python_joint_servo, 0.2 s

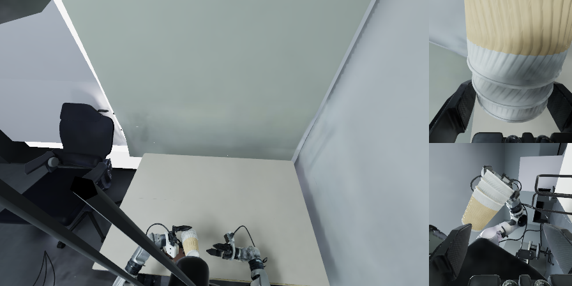R joints -32 -40 21 21 91 74 66, 213 -48 145, 3 94 35, 1 35 -94, 81. L joints -20 59 -2 -21 -13 -20 -51, 250 59 192, 33 -90 -28, -57 5 -82, 71. Camera -46 -65 1106, 71 3 -71, 5 -100 1
right.servo_j([-0.552, -0.702, 0.374, 0.369, 1.588, 1.296, 1.159])
right.gripper.move(0.081)
left.servo_j([-0.352, 1.035, -0.041, -0.368, -0.219, -0.355, -0.892])
left.gripper.move(0.071)

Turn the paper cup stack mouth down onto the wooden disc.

right.servo_j([-0.558, -0.699, 0.379, 0.370, 1.593, 1.291, 1.161])
right.gripper.move(0.082)
left.servo_j([-0.165, 1.062, 0.079, -0.483, -0.307, -0.226, -0.814])
left.gripper.move(0.069)
